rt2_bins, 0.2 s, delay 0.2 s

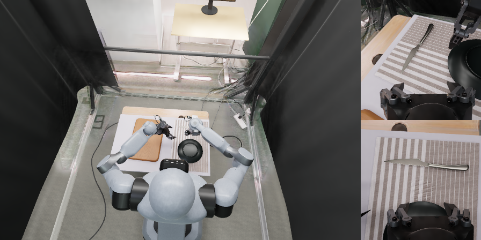R 521 -100 79, 19 1 -98, 7 -100 1, 74. L 538 44 67, 29 -56 -78, -90 -43 -3, 90. Camera -84 -15 1417, 48 1 -88, 7 -100 3

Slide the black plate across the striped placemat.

0 130 130 124 129 131 128 56 128 126 125 130 130 124 0
